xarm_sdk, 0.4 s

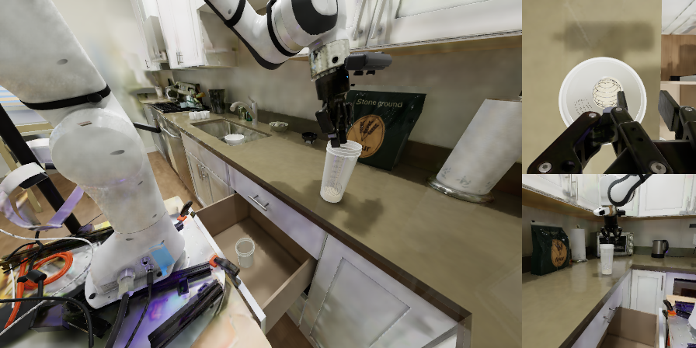R 469 -227 707, 4 -35 -94, -100 -1 -3, 37. Camera 35 -418 855, 55 66 -51, 77 -64 0
arm.set_servo_cartesian([468.6, -226.6, 707.0, -177.9, -20.5, -90.1])
arm.set_gripper_position(360)

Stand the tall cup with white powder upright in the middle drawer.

arm.set_servo_cartesian([464.3, -225.5, 675.4, -177.6, -21.1, -91.1])
arm.set_gripper_position(324)
